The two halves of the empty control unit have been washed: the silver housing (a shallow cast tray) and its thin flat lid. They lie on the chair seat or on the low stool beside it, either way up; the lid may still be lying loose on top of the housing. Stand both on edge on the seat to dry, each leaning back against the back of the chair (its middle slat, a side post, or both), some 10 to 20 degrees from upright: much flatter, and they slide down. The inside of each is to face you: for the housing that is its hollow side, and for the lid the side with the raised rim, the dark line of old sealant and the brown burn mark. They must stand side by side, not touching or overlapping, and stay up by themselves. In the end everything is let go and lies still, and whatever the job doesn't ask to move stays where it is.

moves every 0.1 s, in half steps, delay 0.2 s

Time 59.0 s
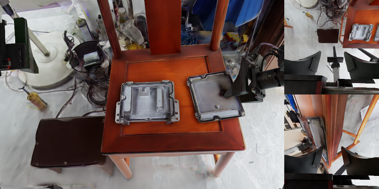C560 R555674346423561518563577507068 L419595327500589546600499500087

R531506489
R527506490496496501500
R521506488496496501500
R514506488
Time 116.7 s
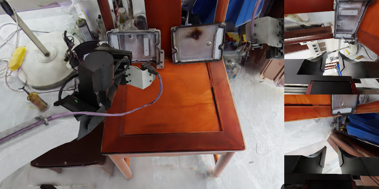C560 R575624354472583548502451587041 L462622357512531594495595469042

hold
hold
hold
hold
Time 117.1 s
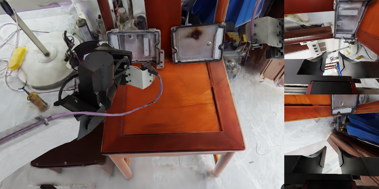C560 R575624354472583548502451587041 L462622357512531594495595469042

hold
hold
hold
hold
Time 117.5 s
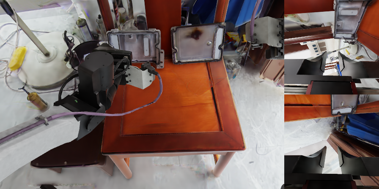C560 R575624354472583548502451587041 L462622357512531594495595469042

done
